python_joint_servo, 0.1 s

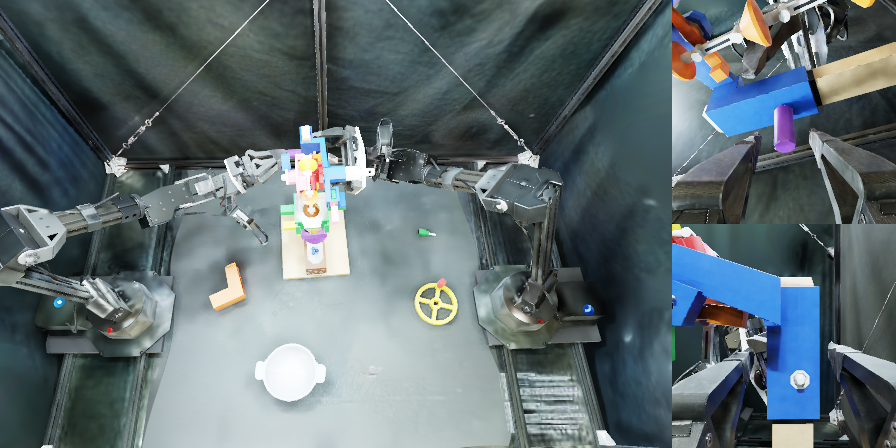R joints -44 24 15 140 83 -146, 257 20 319, -7 86 51, 100 7 3, 56. L joints 44 -8 44 -144 46 -99, 255 84 300, 32 -95 8, 34 3 -94, 37. Camera -251 -6 1043, 43 -2 -90, -2 -100 2
right.servo_j([-0.762, 0.419, 0.265, 2.451, 1.440, -2.556])
right.gripper.move(0.056)
left.servo_j([0.773, -0.145, 0.775, -2.517, 0.803, -1.728])
left.gripper.move(0.037)

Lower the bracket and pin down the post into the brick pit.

right.servo_j([-0.751, 0.421, 0.242, 2.464, 1.416, -2.542])
right.gripper.move(0.057)
left.servo_j([0.760, -0.124, 0.746, -2.530, 0.792, -1.728])
